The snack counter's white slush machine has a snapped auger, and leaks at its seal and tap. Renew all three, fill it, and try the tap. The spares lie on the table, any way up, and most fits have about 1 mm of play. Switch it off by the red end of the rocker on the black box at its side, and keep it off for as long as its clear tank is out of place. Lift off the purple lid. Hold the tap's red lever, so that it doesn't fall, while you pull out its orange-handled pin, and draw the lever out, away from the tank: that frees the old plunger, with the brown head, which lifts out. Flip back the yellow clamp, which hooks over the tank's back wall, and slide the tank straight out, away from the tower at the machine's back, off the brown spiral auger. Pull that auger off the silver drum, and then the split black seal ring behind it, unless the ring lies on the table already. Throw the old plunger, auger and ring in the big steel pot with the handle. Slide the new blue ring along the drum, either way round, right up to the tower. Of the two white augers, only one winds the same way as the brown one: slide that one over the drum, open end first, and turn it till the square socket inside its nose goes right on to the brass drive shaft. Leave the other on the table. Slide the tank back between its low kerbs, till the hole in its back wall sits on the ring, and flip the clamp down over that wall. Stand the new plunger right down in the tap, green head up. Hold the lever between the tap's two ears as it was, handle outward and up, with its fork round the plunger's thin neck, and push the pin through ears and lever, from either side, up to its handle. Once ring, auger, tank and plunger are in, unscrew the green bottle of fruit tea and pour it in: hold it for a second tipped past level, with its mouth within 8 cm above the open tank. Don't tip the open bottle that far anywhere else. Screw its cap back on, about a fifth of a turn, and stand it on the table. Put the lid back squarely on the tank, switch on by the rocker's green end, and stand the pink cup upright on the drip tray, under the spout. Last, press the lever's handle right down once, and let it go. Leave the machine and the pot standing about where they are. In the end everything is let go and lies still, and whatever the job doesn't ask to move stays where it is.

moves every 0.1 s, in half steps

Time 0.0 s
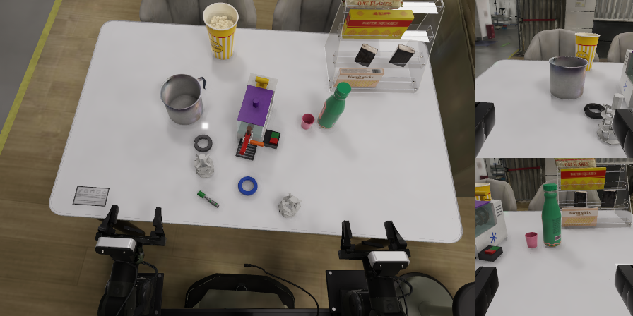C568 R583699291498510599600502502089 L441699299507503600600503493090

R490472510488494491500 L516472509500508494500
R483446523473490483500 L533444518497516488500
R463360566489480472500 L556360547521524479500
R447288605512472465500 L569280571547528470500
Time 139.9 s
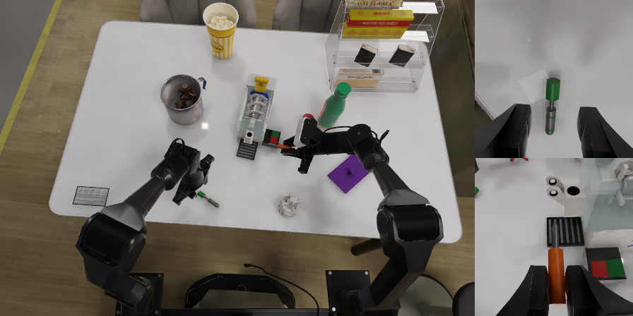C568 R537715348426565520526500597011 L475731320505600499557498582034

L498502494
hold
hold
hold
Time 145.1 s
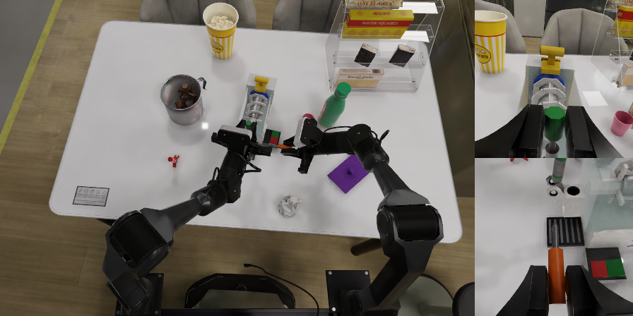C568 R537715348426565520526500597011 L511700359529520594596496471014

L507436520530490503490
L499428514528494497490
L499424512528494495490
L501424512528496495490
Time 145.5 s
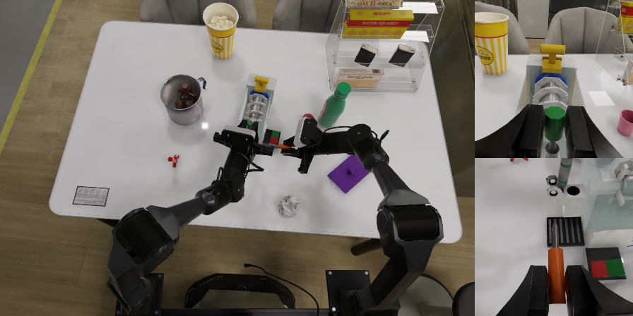C568 R537715348426565520526500597011 L512700360527519594596499473014

L501424512528496495490
L498434508524496495490
L498452504518498497490
L498468500512498497490
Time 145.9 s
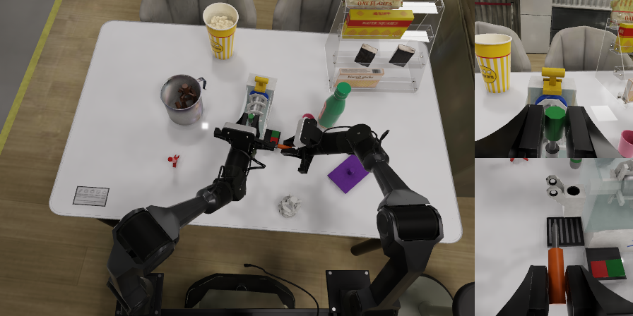C568 R537715348426565520526500597011 L512694361526511596597500474014

L498478500508500498490
L498486500
L498494500
hold
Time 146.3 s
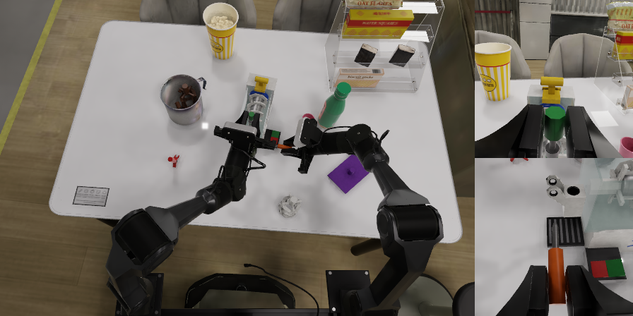C568 R537715348426565520526500597011 L512691361526508596596500473014

hold
hold
hold
L496512500500496500490
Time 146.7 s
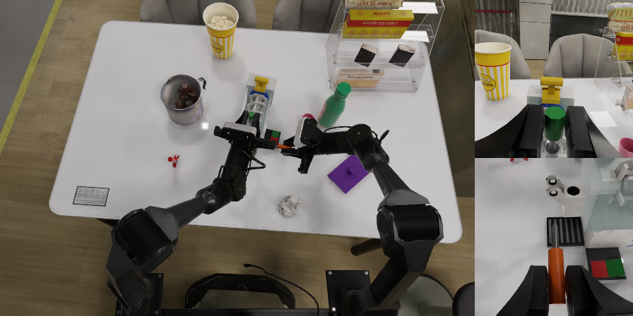C568 R537715348426565520526500597011 L512691361526508596596500474014

L494524500504494500490
L494534502504494502490
L498548500
L504552498
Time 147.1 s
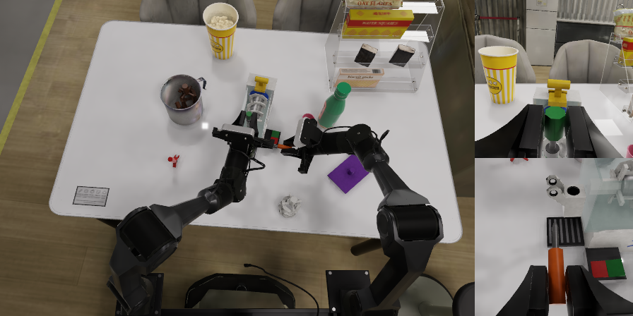C568 R537715348426565520526500597011 L511693362523504597597499477014

L508548496
L508542496
L508540496496500504490
L508540496494500504490
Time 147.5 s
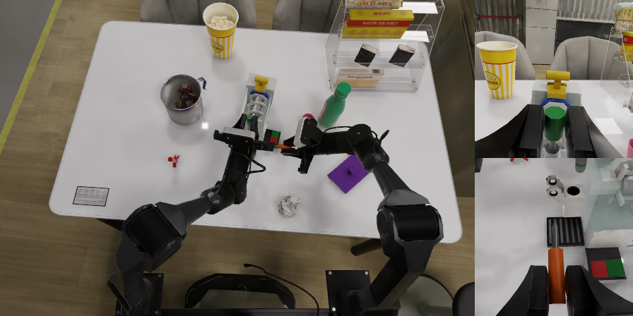C568 R537715348426565520526500597011 L511697362523504597597500477014

L506540494494502504490
L506536496494502504490
L502530496
L502524496
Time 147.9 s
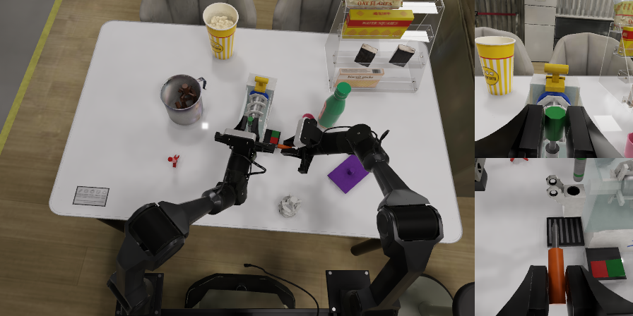C568 R537715348426565520526500597011 L512699362524505597597499476014

L502522496
L502522496
L502522496
L502518498
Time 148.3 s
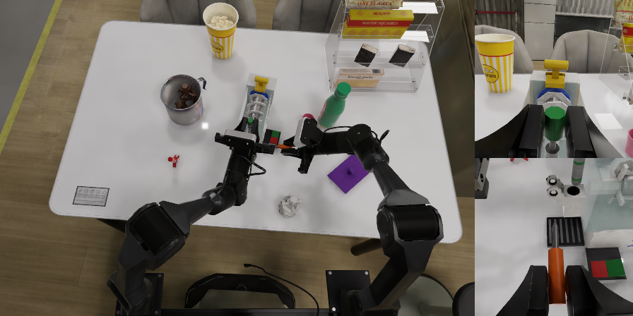C568 R537715348426565520526500597011 L512701361524507597597500476014

L500510498
L500504500
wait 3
L500506500
L500510500
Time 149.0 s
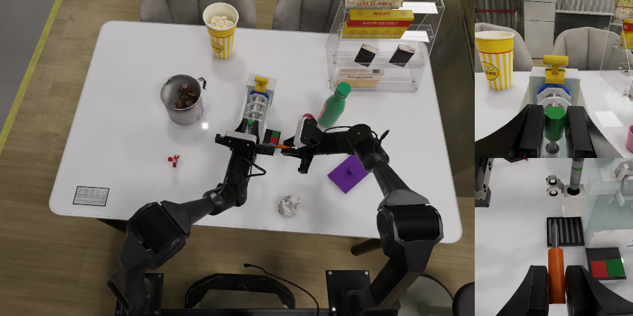C568 R537715348426565520526500597011 L512702361524507597597501476014

L502516500498500502490
L502518500
L502512500
L502506500
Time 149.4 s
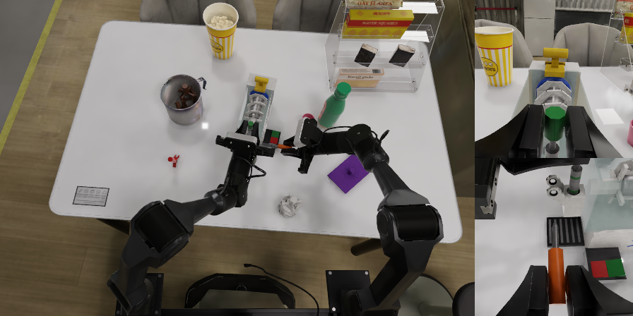C568 R537715348426565520526500597011 L512704361524509597597502476014

hold
hold
hold
L496510500504498500490
L494518500506498498490
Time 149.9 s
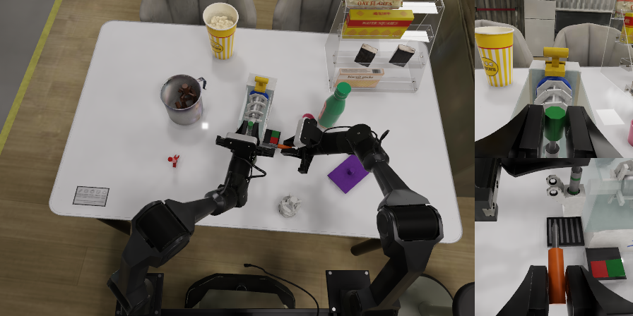C568 R537715348426565520526500597011 L512705361523508597597502476014

L494520500
L496520500
L498516500
L498516500
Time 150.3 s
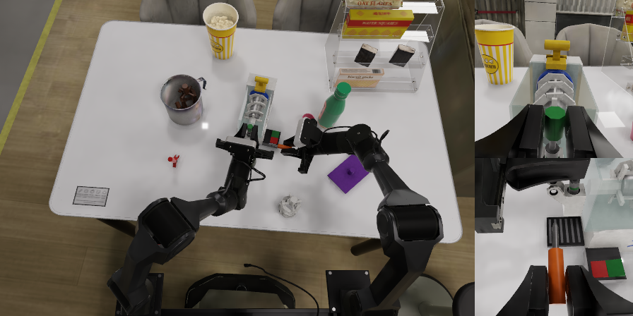C568 R537715348426565520526500597011 L512709361523506597597502477014

L498518500
L498518500
L498516500498500500490
L498508500
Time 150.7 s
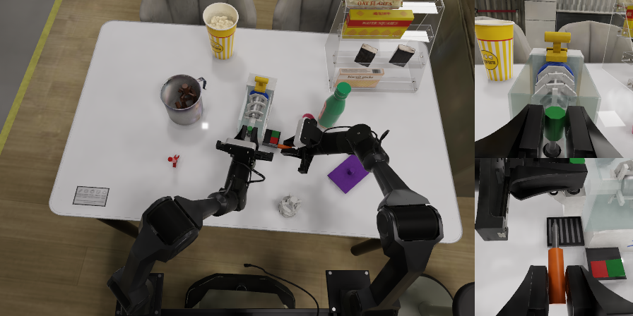C568 R537715348426565520526500597011 L512711361523506597597502477014

hold
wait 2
L498502500500500500515
L498502500500500498515
L498500500500500498512
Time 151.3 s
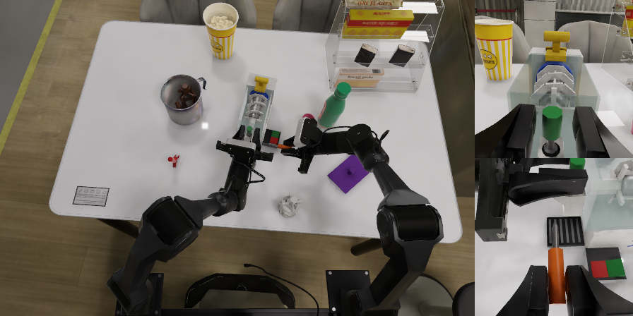C568 R537715348426565520526500597011 L512712361524507597597501476027

hold
hold
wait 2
L491500474
L481500447
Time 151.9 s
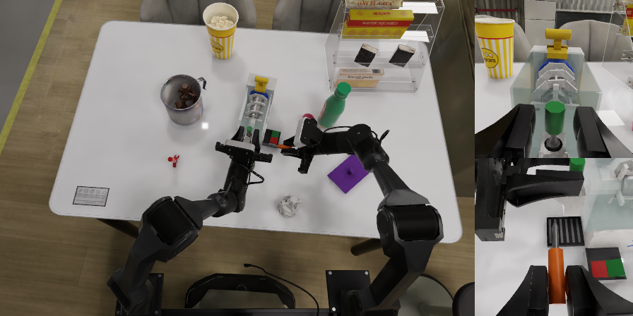C568 R537715348426565520526500597011 L511713359524507597597502476028

L449498438476506501500
L419490446450514500500
L401498471432516501500
L397516487422518506500
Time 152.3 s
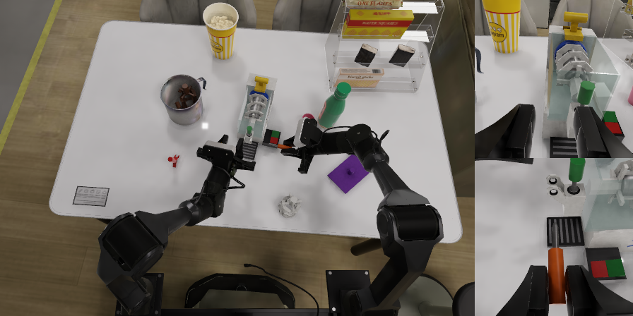C568 R537715348426565520526500597011 L498710352529529591596495471028

L420528494430518507500
L440530493440518507500
L443522487450510506500
L433516481456502508500
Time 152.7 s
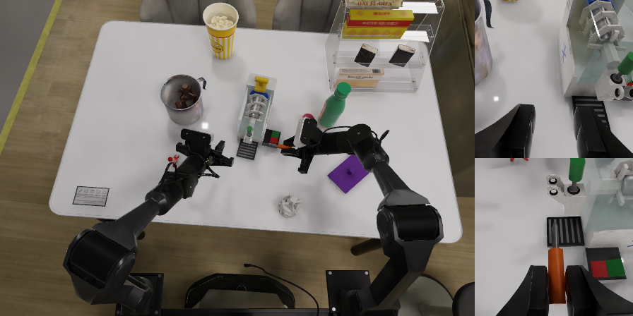C568 R537715348426565520526500597011 L486713350533557575594489467028

L402524463445496517500
L379534448431494519500
L369540446429492525505
L374542450431490529505
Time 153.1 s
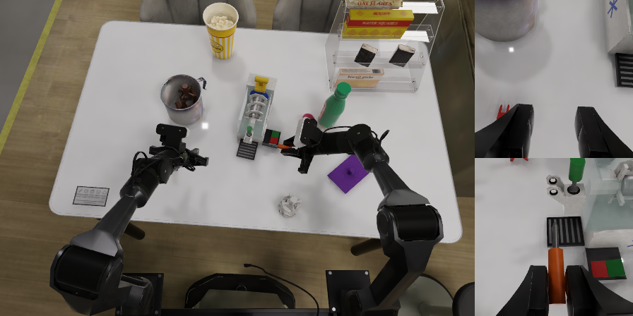C568 R537715348426565520526500597011 L465716344522580556596491475031

L396538465447488528500
L417534476459486524500
L453534482471488513500
L479530483476492505500
